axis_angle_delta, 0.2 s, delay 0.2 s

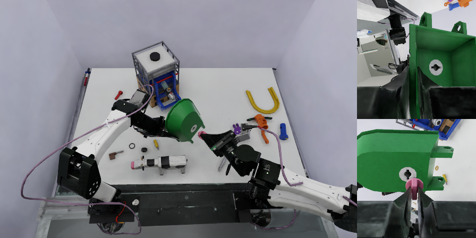R 195 -69 250, 87 47 -16, 6 -41 -91, 8. L 210 47 228, -13 -75 -65, 92 -34 21, 9. Camera -169 60 981, 52 -3 -86, -3 -100 2

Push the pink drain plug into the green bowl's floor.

right position: 0.2 0.3 1.0; rotation: 0.85 -0.52 0.01 1.8; gripper: 0.0
left position: 0.0 0.0 0.0; gripper: 0.0
